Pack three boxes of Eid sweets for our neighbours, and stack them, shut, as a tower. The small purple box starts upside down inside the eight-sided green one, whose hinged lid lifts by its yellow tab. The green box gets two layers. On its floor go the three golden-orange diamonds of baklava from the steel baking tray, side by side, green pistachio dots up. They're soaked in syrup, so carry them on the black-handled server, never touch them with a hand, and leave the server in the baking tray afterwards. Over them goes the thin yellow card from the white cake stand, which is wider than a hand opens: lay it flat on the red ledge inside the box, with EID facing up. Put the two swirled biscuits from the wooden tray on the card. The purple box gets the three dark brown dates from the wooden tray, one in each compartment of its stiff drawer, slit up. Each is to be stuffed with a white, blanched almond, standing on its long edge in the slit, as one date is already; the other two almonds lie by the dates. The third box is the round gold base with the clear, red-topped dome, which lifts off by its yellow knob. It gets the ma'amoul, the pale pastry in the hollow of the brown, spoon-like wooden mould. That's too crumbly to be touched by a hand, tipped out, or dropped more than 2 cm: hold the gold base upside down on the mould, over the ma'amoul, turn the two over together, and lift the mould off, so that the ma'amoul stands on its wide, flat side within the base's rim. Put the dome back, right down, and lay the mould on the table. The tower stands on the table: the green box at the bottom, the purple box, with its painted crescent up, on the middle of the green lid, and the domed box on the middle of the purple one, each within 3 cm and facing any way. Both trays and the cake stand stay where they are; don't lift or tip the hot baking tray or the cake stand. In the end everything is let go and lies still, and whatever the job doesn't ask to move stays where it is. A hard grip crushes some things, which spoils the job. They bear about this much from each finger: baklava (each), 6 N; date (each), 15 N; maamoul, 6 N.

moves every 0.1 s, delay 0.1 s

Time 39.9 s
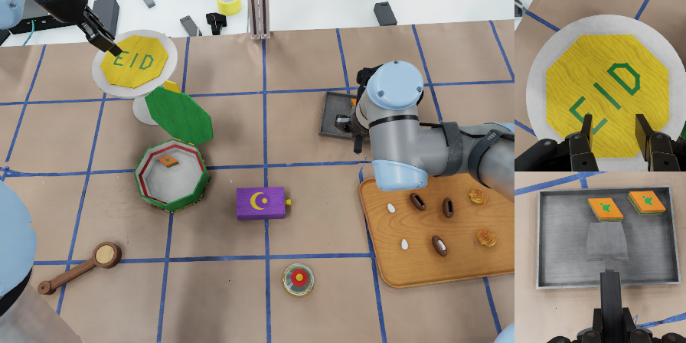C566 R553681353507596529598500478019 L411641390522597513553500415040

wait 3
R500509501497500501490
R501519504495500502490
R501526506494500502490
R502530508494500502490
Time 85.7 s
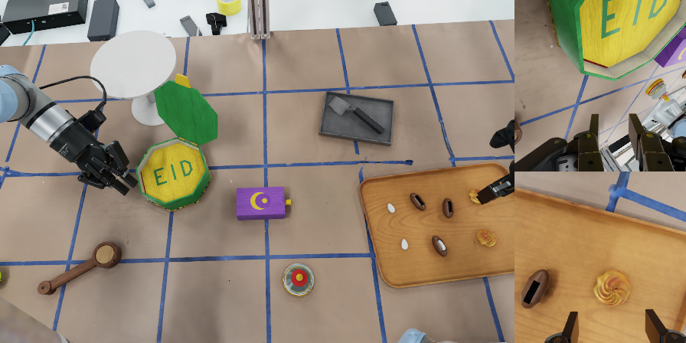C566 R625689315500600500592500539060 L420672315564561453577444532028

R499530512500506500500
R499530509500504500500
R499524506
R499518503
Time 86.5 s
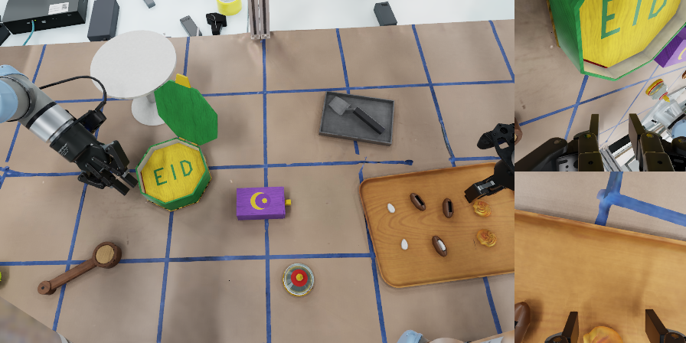C566 R625699319500600500594500533060 L420672316564561453577444532028

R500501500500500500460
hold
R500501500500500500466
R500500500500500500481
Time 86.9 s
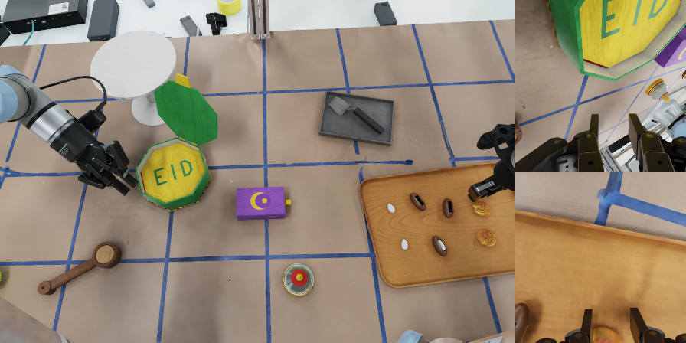C566 R625699319500600500594500533028 L421672316564561453577444532028

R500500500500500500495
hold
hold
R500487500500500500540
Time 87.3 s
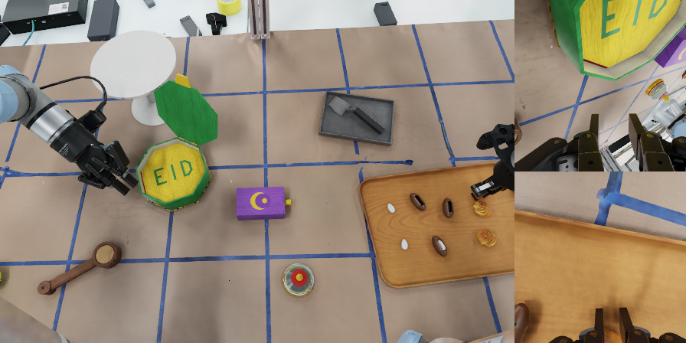C566 R625699319500600500594500533016 L421672315564561453577444532028

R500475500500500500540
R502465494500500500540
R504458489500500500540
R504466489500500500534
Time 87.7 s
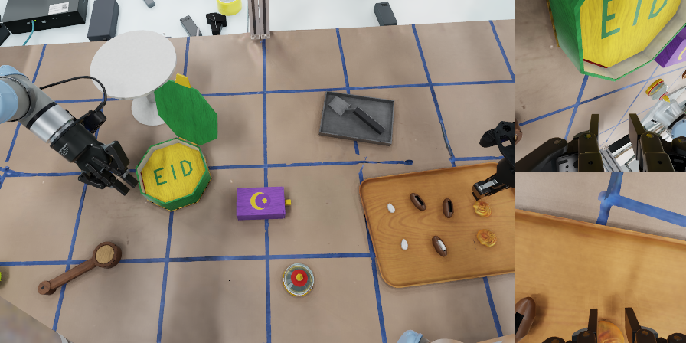C566 R625694318500600500594500533040 L421672315564561453577444532028

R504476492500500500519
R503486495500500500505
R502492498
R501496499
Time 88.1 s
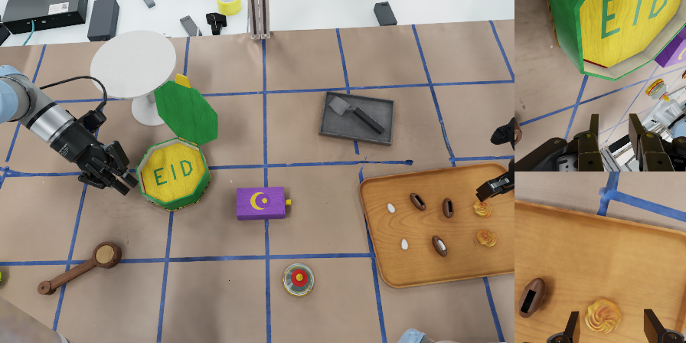C566 R625689316500600500594501533059 L421672315564561453577444532028

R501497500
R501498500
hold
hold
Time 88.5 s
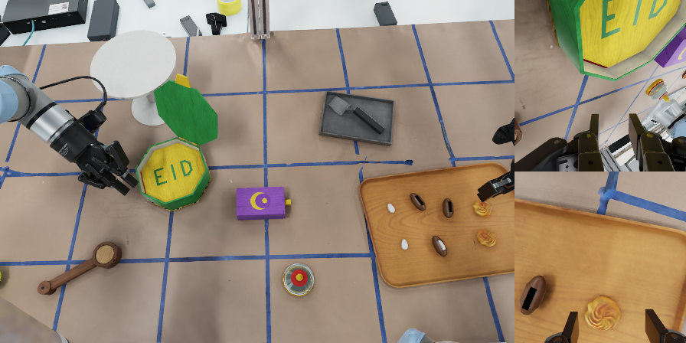C566 R626688316500600500594500533060 L421672315564561453577444532028

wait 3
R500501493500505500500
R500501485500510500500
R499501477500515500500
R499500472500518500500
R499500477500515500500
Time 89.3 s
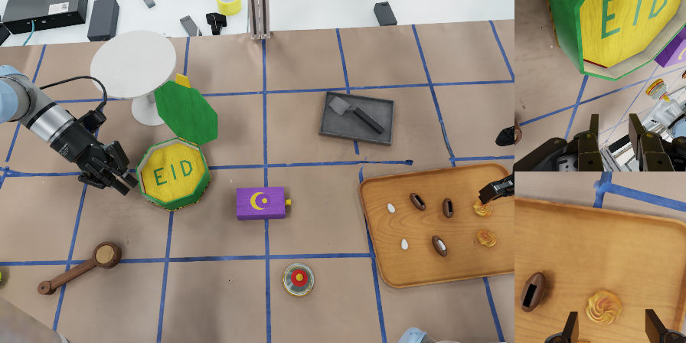C566 R626688313500600500596500527060 L421672315564561453577444532028

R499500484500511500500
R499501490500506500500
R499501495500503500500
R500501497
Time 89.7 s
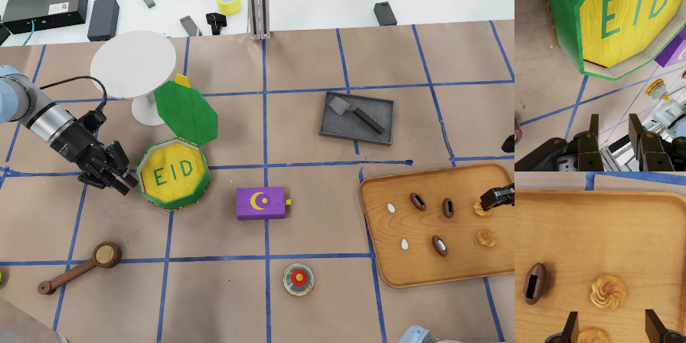C566 R626688309500600500599500517060 L421672315564561453577444532028

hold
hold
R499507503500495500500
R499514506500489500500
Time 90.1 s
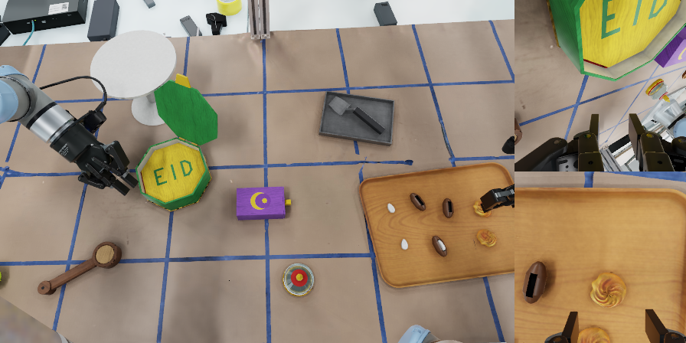C566 R626688308500600500599500516060 L421672315564561453577444532028

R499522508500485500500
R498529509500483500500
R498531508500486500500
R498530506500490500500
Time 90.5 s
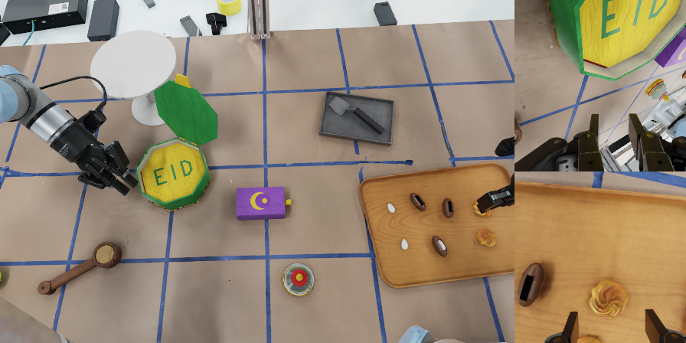C566 R626692310500600500597500526060 L421672315564561453577444532028

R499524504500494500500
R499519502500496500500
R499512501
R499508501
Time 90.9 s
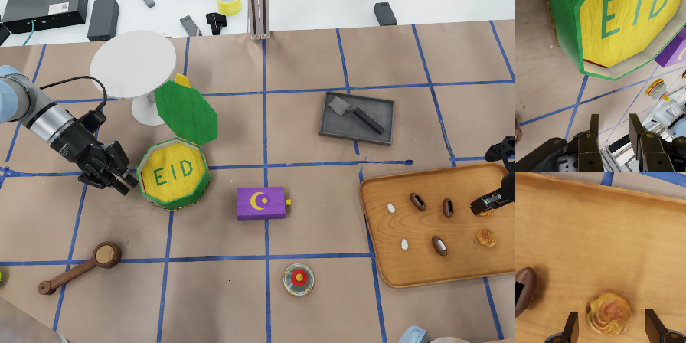C566 R626698311500600500595500532060 L421672315564561453577444532028

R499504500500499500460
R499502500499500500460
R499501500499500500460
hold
